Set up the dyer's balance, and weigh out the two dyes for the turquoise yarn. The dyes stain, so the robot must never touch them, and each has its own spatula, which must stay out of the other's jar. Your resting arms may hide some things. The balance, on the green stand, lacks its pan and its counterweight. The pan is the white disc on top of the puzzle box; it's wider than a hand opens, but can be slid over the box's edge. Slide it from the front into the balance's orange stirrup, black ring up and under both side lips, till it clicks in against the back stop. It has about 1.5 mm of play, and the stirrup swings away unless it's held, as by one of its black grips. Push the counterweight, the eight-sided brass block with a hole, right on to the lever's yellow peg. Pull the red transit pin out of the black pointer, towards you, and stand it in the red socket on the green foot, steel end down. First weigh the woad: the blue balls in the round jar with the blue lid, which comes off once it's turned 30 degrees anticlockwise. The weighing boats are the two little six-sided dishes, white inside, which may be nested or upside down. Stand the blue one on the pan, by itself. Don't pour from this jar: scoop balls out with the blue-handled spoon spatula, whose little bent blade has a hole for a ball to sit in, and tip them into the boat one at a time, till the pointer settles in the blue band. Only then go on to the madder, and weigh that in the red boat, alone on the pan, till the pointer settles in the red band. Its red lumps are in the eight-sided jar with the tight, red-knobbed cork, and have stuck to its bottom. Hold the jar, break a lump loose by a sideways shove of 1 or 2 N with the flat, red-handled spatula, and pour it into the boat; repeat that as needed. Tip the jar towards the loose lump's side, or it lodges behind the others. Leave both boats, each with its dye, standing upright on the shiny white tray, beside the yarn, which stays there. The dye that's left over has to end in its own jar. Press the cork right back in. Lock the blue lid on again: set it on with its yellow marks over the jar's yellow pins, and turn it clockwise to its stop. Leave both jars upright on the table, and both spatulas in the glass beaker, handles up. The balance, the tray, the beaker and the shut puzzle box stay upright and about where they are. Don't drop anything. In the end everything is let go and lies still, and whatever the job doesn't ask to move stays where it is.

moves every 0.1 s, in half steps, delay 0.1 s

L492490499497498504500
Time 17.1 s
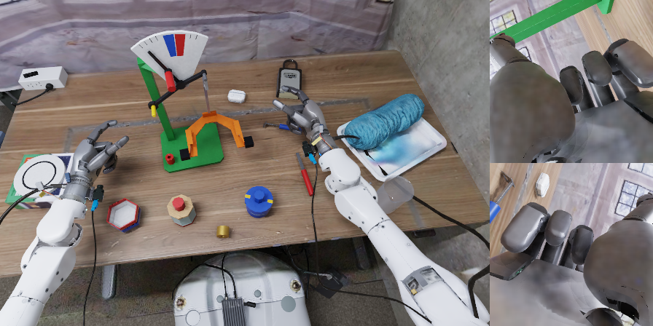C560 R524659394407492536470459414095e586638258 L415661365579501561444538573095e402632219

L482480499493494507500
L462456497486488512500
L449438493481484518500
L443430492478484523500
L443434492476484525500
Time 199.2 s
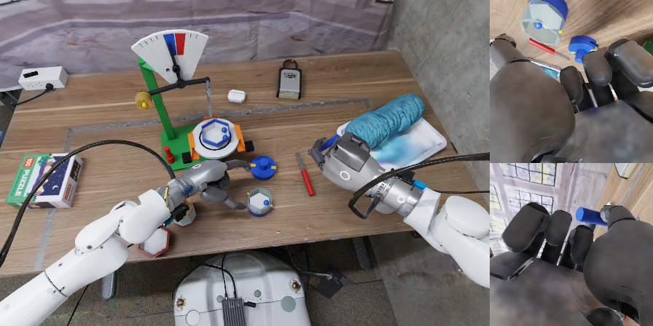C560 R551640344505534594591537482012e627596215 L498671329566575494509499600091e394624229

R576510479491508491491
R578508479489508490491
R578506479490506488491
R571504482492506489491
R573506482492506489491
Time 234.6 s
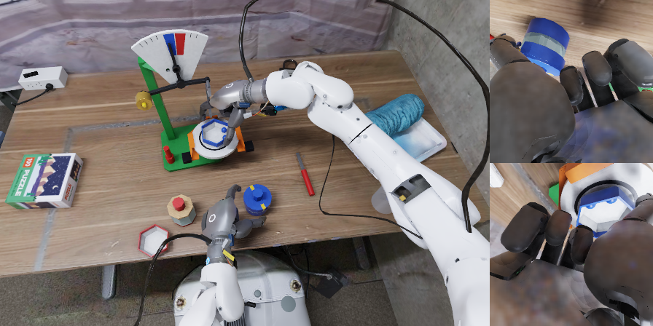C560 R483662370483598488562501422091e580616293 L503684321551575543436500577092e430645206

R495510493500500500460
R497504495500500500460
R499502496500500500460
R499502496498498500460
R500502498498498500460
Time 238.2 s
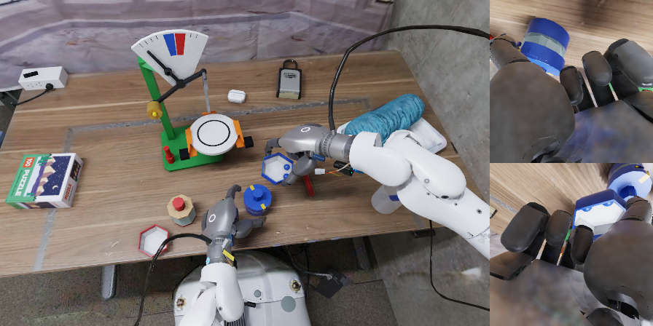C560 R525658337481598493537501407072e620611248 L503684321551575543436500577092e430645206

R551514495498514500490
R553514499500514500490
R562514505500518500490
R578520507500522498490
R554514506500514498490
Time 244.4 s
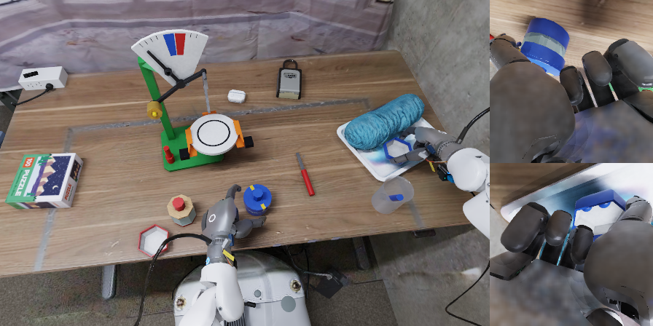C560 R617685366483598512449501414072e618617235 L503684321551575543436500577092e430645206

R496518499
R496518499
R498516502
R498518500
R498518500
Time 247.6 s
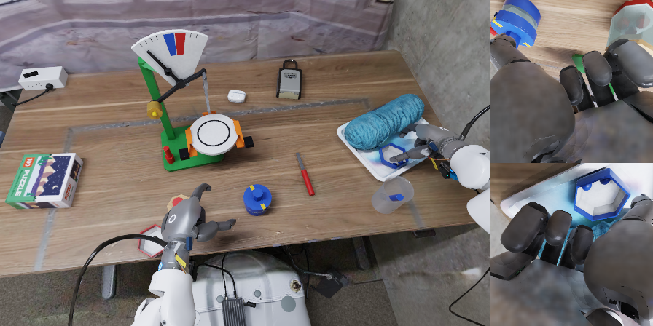C560 R616680366483598512449501414082e618616234 L483669314551577539439500579092e410634198

L432466478499502504500e454450455
L430470478497502504500e457442447
L427476475
L425480475499502504500
L421486474499502506500
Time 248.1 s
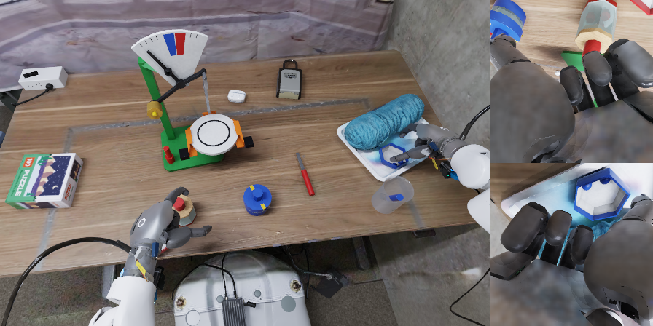C560 R616680365483598512449501414082e618616234 L469663308551578536441501581092e399622189

L419490474499502508500
L417492474499500508500
L444498482
L444506480497500504500
L439508477495502503500
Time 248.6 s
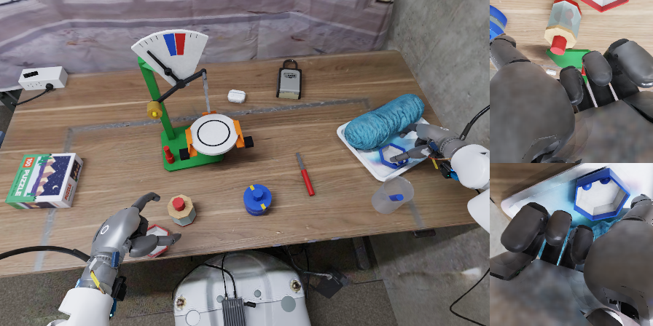C560 R616680365483598512449501414082e618616234 L454660303548580535443499582092e394605177

L423510475495500505500
L431528476497500506500
L439546477
L452546483
L467544489498500502500
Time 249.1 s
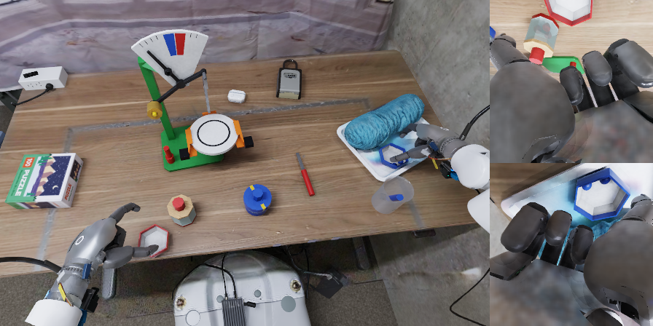C560 R616680365483598512449501414082e618616234 L440666298547582532444499583092e395596169

L480540495
L484540496
L490532499
L492526499
L494520499
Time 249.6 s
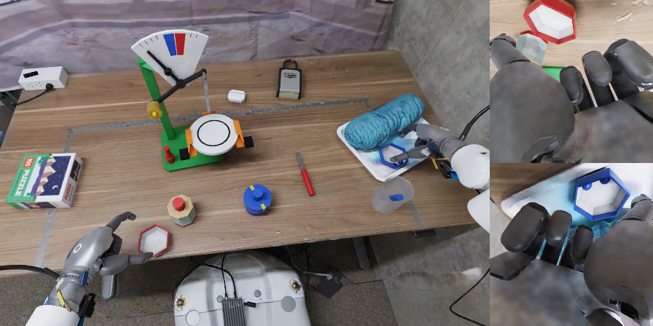C560 R616680365483598512449501414082e618616234 L436675296547583532444500583092e395597169

L494516499
L494514499
L496514501
L496516501
L496512501
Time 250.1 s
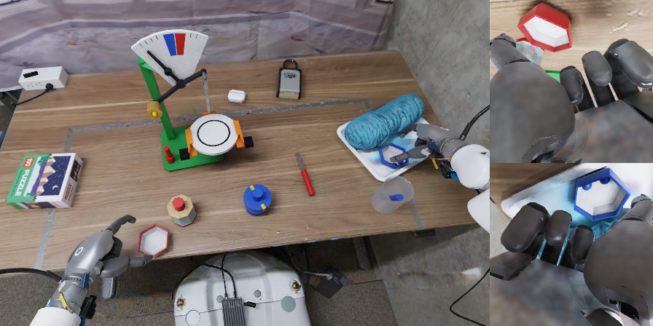C560 R616680365483598512449501414082e618616234 L435679296547583531444500583092e395598170

L498506502
hold
hold
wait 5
L504510503
L508518503500502502500
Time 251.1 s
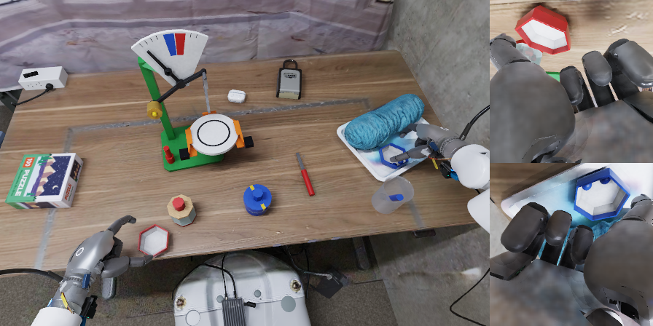C560 R616680365483598512449501414082e618616234 L434680296547583532445499583092e395599171

L511530506
L513534508
L513532508
L507518505
L505514505
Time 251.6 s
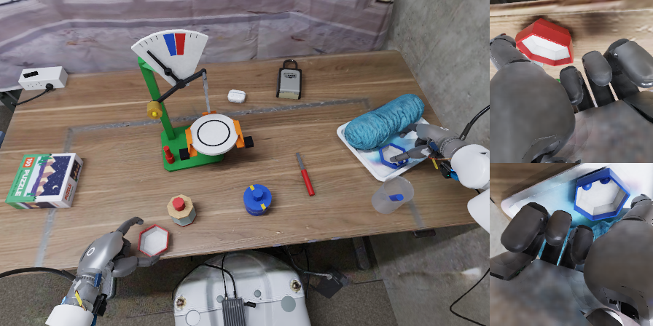C560 R616680365483598512449501414082e618616234 L437687297546583531445499584092e395604174

L505516505
L507516505
L505514505
L505512505
L503514505
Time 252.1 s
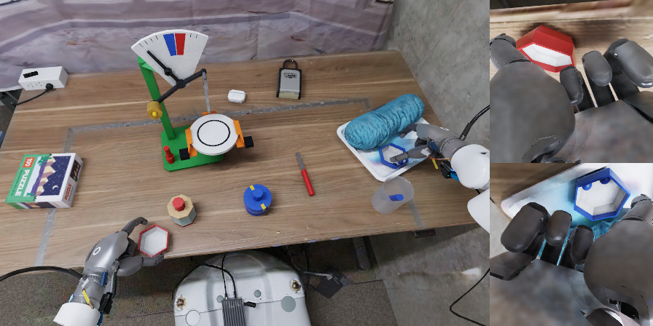C560 R616680365483598512449501414082e618616234 L438690298546583531446499584092e395606176

L504514503
L504508503500500502460
L502502500500500500460
L502500500500500500460
L502500500500500500460
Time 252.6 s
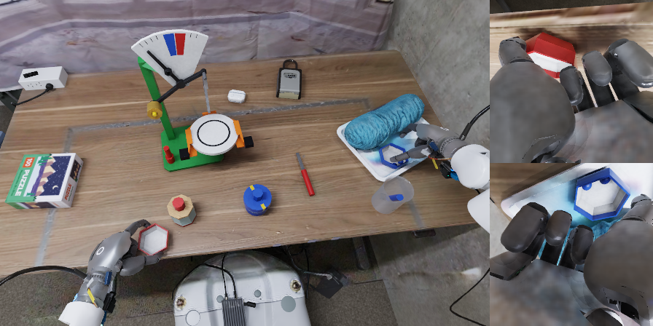C560 R616680365483598512449501414082e618616234 L439692299546583531446499584071e396608177

L500500500500500500460
L500500500500500500460
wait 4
L500490500
L500480500
L504454501
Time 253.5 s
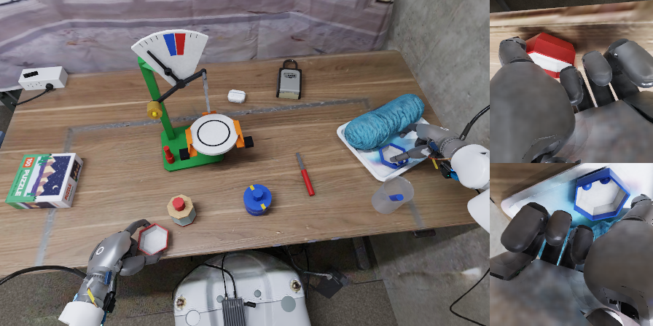C560 R616680365483598512449501414082e618616234 L439691299545583531446498584071e395607176

L506436499
L524414501500500498490
L540404504501500496490
L557398514
L561400523505500495490
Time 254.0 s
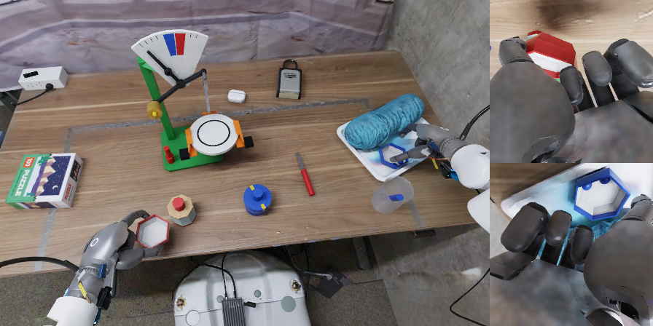C560 R616680365483598512449501414082e618616234 L444674300546583531445499584071e394603175

L566412550505502495490
L567426570505502495490
L557440579507502497490
L552450574507502495490
L545460569505502495490
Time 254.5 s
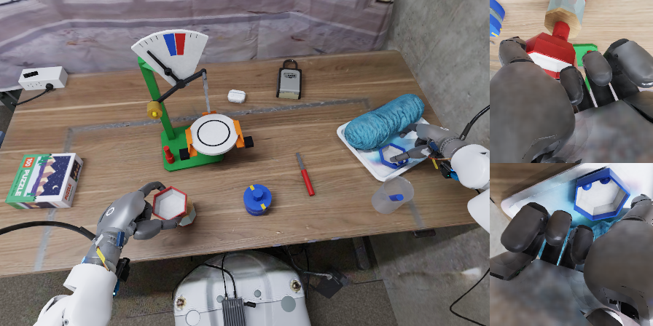C560 R616680365483598512449501414082e618616234 L457658312548581533445499583071e393613188

L533470549
L531474551
L532478559
L536474572505502497490
L525478550
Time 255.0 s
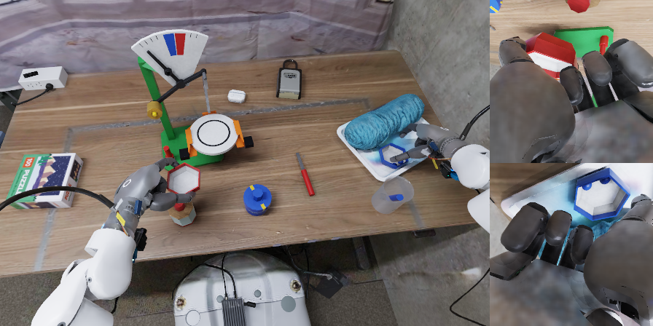C560 R616680365483598512449501414082e618616234 L464653326550580533445499584071e394623206

L521486550
L522494560
L528490573502500498490
L527492577
L525500576503500496490
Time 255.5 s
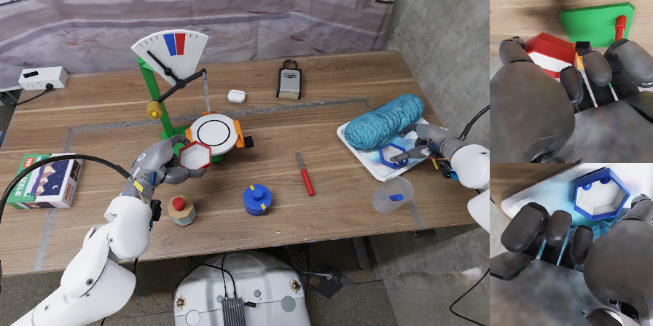C560 R616680365483598512449501414082e618616234 L470651340551579535445499584071e399629222

L521502576
L520506574
L519506567
L516506559
L510502540
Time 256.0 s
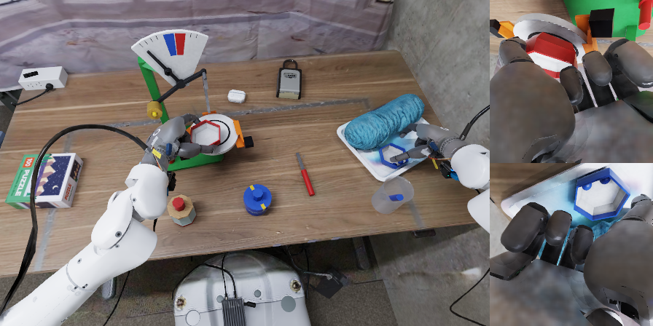C560 R616680365483598512449501414082e618616234 L474652357552578535445499584071e405632236

L510504530e518508515
L510508526500502498490e519510511
L511512522
L503508521
L504504515
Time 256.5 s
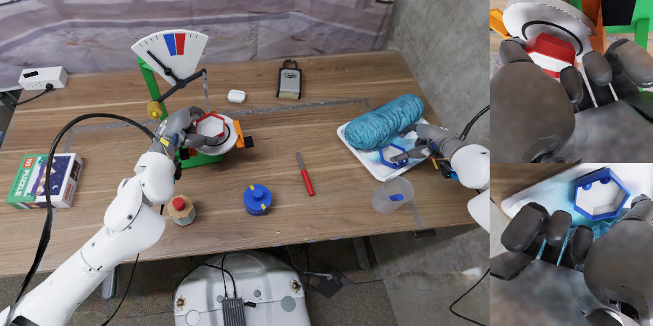C560 R616680365483598512449501414082e618616234 L476654364553577535446499584071e409633241

L505506509
L507510507
L507510509
L507510509
L505506507
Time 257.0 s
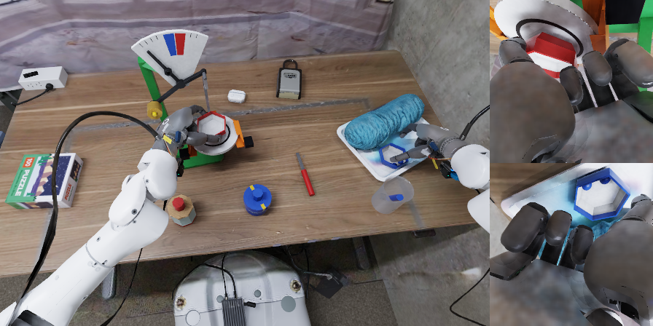C560 R616680365483598512449501414082e618616234 L476656367553577535446499584071e410634242

L504504503
L504502501500500498526
L504500501500500498526
L502502498500500498521
L500502498500500500505
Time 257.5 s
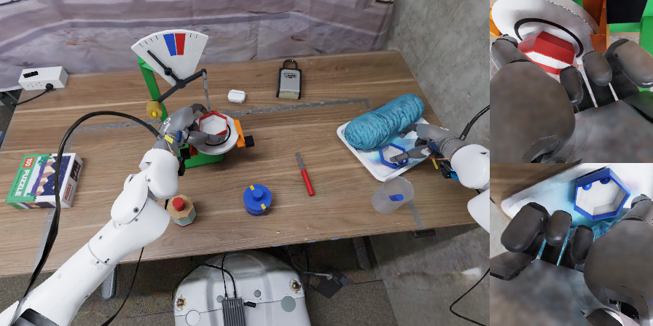C560 R616680365483598512449501414082e618616234 L477657368553577536446498584089e411634243

hold
hold
hold
hold
hold
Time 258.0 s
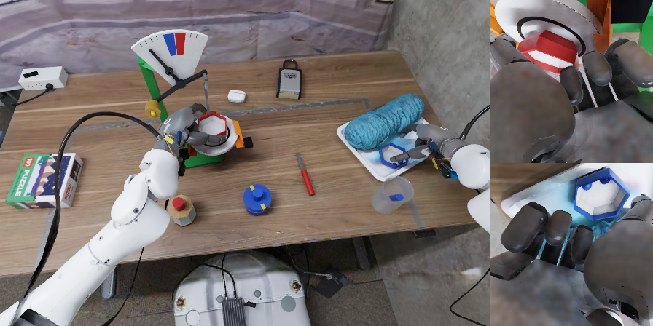C560 R616680365483598512449501414082e618616234 L477657367553577536445498584091e411634242

hold
hold
hold
hold
hold
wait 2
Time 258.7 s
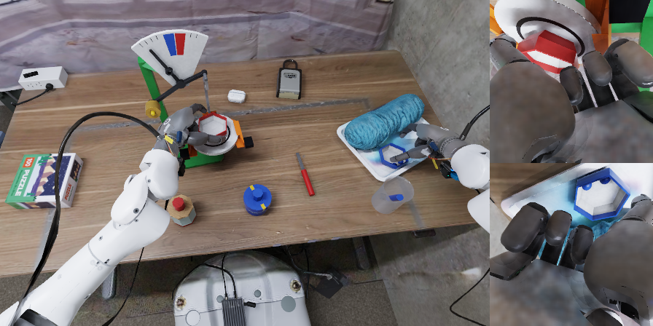C560 R616680365483598512449501414082e618616234 L477657367553577536446498584091e411634242

hold
hold
hold
hold
hold
hold
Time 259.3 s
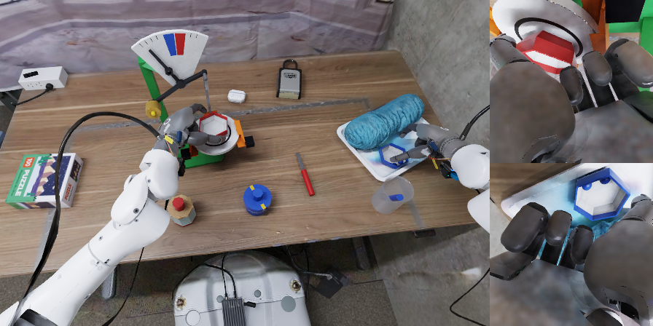C560 R616680365483598512449501414082e618616234 L477657367553577536446498584091e411634242

hold
hold
hold
hold
hold
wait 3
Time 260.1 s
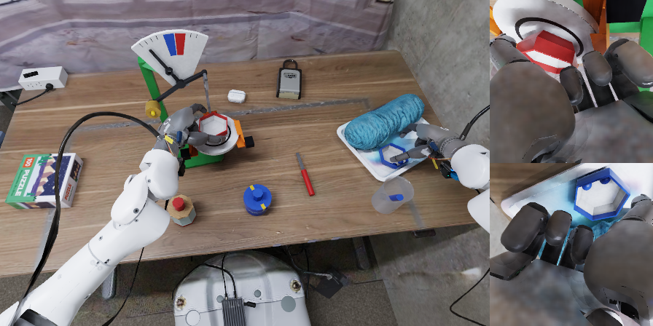C560 R616680365483598512449501414082e618616234 L477657367553577536446498584091e411634242

hold
hold
hold
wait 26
R493490491500496502500 L499498492
R489480480499494504500 L496496483
